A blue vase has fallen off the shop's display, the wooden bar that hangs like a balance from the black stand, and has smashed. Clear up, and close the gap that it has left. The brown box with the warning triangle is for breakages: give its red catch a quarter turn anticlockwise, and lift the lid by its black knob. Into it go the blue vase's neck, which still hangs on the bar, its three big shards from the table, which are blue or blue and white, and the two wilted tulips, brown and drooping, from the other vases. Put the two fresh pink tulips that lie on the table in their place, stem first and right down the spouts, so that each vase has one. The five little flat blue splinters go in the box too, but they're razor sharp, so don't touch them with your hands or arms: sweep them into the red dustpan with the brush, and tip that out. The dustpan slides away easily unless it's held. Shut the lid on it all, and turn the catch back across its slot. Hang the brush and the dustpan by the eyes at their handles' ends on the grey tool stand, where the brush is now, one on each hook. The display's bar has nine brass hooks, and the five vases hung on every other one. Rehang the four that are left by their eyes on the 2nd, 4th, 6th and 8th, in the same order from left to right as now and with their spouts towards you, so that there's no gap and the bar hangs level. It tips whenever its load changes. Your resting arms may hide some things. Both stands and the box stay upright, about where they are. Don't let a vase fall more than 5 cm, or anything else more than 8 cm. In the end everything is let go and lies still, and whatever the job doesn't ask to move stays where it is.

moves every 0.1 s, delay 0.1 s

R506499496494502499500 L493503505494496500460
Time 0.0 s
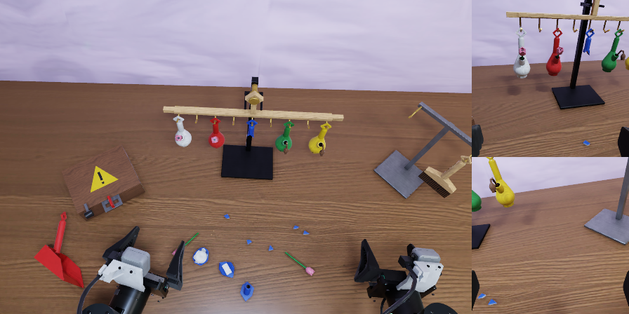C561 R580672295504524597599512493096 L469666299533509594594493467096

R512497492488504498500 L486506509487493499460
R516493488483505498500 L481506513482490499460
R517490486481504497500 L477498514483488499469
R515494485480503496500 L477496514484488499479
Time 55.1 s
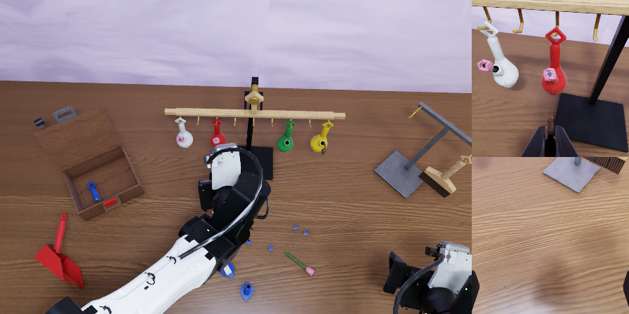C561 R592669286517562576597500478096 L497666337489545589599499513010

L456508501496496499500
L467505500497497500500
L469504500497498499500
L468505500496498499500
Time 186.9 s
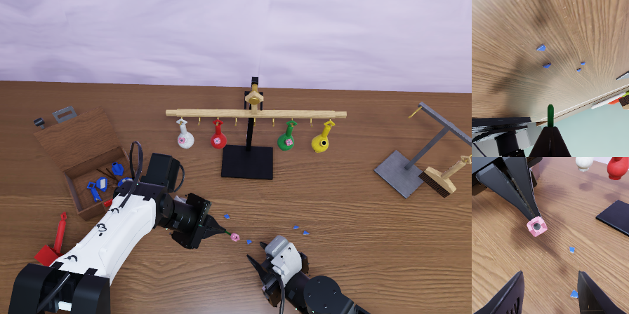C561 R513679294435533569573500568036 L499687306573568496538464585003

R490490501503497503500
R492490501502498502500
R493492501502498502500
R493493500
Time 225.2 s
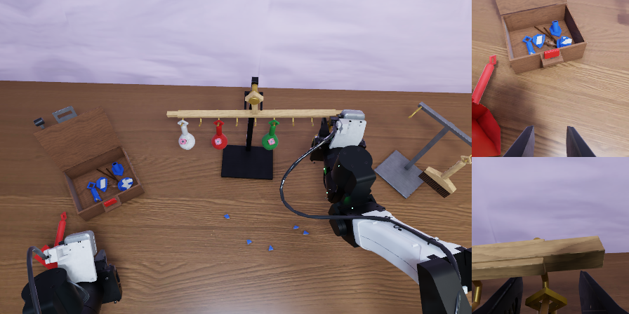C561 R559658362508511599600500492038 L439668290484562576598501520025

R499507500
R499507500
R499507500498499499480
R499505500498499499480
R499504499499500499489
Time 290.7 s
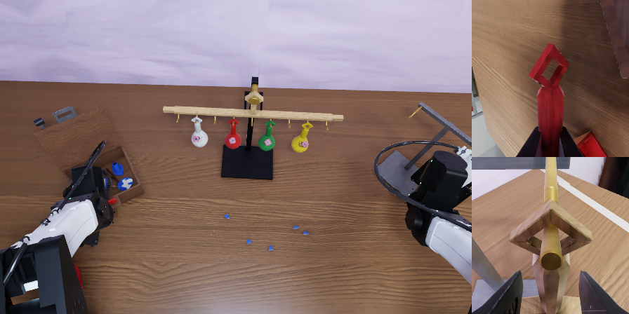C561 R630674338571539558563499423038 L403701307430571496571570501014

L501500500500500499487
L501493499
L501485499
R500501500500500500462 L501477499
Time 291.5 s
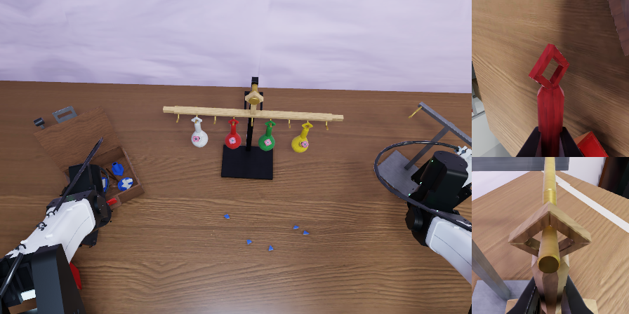C561 R630674337572539558563499422013 L404697306431573496573569499014

R500501500500500500487 L497474502502499502490
L497474502503499503490
L497477502503499503490
L496479503503499503490
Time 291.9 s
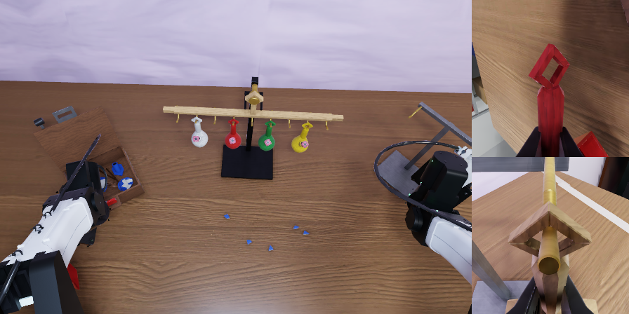C561 R630674338572539558563499422013 L404694305432573495573568498014

L496481504504499503490
L496482504504499503490
L496482504504499503490
R497499499 L496483504504499503490
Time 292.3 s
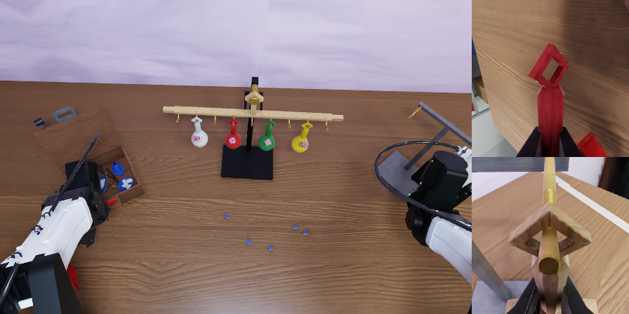C561 R630674338572539558563499422013 L404693305432573495573568498014

R495498499500499500490 L496485504503499503490
R495497499 L497490502502499502490
R496495497 L498496500
R496495497 L498498498
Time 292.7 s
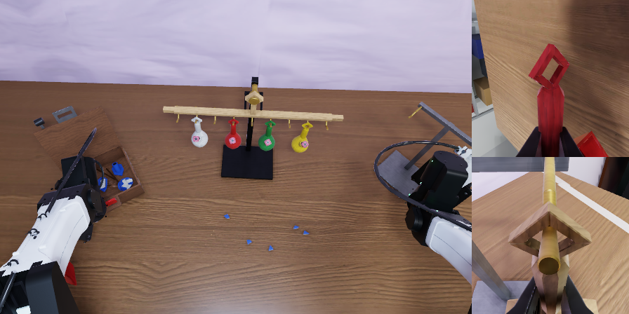C561 R630674338572539558563499422013 L404690307431572497572569501014

R496495497 L498499499
R496496497
R496496497
R496495497
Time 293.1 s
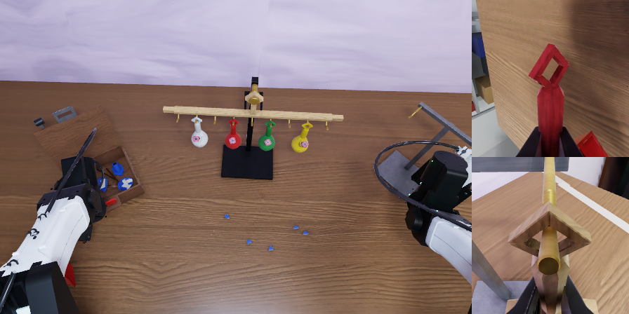C561 R630674338572539558563499422013 L403689306430572496572570501014

R496496497
R497496498
R498497499
hold
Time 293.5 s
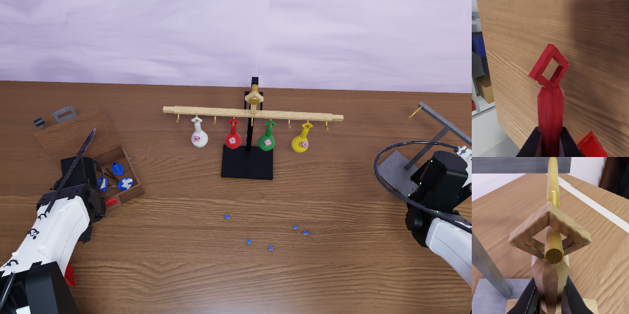C561 R629673337571539558564499423013 L403689306430572496572570501014

hold
hold
R500498498501500499490 L511496504507499498490
R500496497 L522492508513499495490
R497494496502499499490 L532488511519498492490
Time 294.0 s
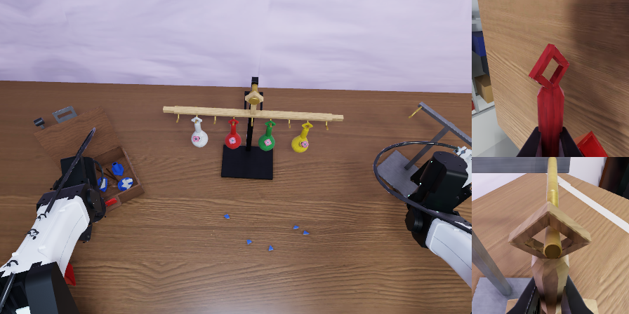C561 R629673336571539558564499423013 L404688307430572498571570506013

R495492496503499499490 L540488512521498489490
R494492495503498499490 L542492509521497486490
R494492495503499499490 L542496507521496485490
R491491493503499499490 L542498506521495485490
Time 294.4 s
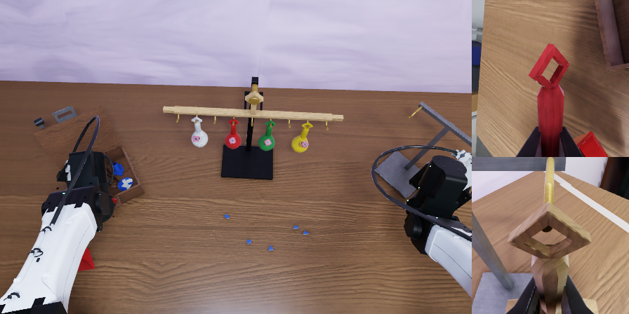C561 R627672334570539560565499424013 L414680312436575515576560523014

R487490492503499499490 L543500506521496485490
R482491486 L543503506520496485490
R480493481 L543505507520496485490
R487496485 L542507510522495485490
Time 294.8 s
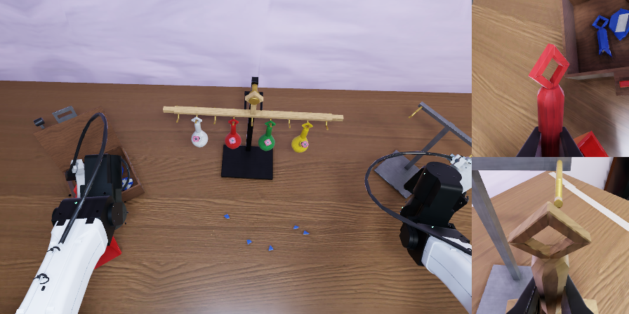C561 R620669331569536563567500426013 L426677314444577530581544538014

R496499491 L541508511523495485490
R503501496500503501490 L540510512524495485490
R504503498 L540510513524495485490
R503502499 L540512515525496486490
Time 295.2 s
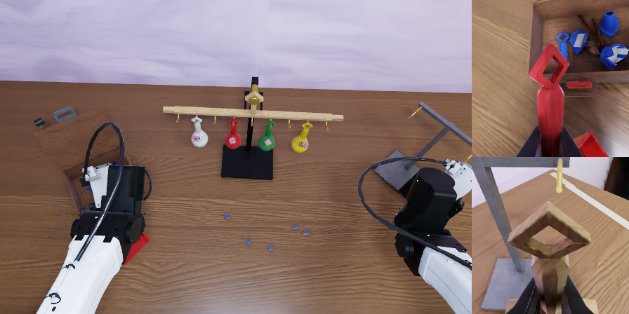C561 R618669329569536563567500426013 L437678316451575544583525550014

R503501499 L540513516525496486490
R503501499 L539515516526495486490
R503500500 L537514517527494487490
R502500500 L536514517528493487490
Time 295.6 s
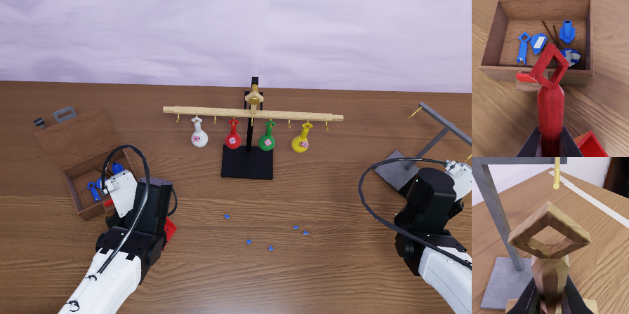C561 R618669328569537562566501425013 L450683319458569559583503555014

L535516517527493487490
L534518517527493487490
L533517516527493488490
L523510513521495490490
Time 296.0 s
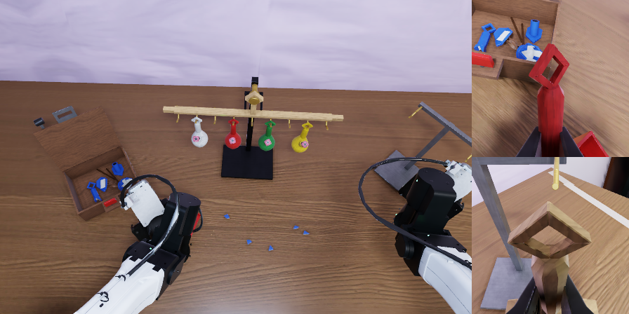C561 R618669328569537562566501425013 L460689323462558572580482557014

L519509512519495491490
L516508510518496492490
L516514507515497494490
L512512502510499496490
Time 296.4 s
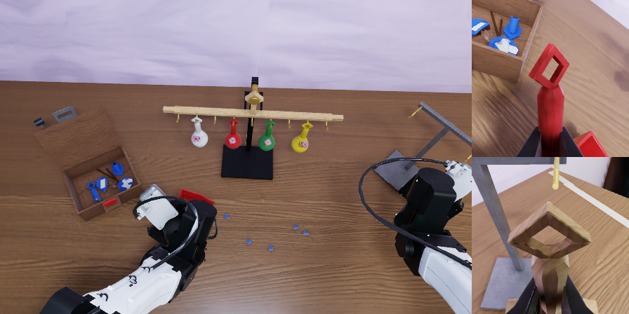C561 R618669328569537562566501425013 L466692326463549579576467557014

L507509501507499497490
L503509500505499498490
L503515498
L502519496
